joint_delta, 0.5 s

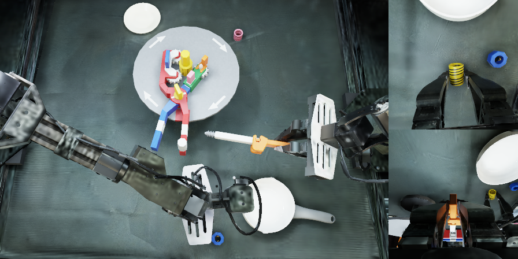R joints 27 -27 54 -27 40 -127, -70 -189 127, 7 50 -86, -99 14 0, 10. L joints -23 38 -13 9 53 -33, -185 -41 15, 3 -25 -97, -100 -10 -1, 22. Camera -263 -23 776, 33 1 -95, 2 -100 0

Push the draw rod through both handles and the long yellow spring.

R500500500500500500490 L496453493497536504478
